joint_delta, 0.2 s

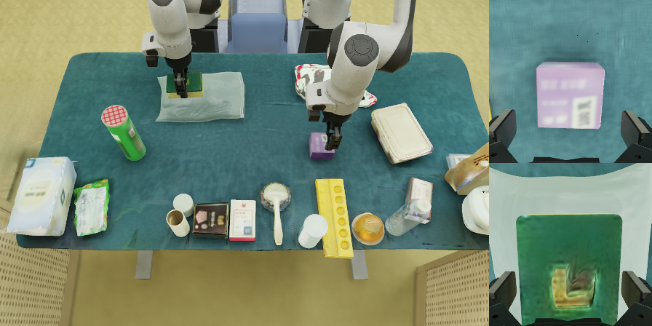R joints 9 -1 -10 -157 -1 156 44, 395 -250 87, -1 0 -100, -100 -4 1, 85. L joints -2 23 -6 -120 4 142 36, 580 173 95, 0 0 -100, -100 3 0, 85. Camera 1098 -63 943, -45 0 -89, 0 100 0

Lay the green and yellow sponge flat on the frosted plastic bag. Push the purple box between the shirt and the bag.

R500498500501499496501501 L499503501500500503500499
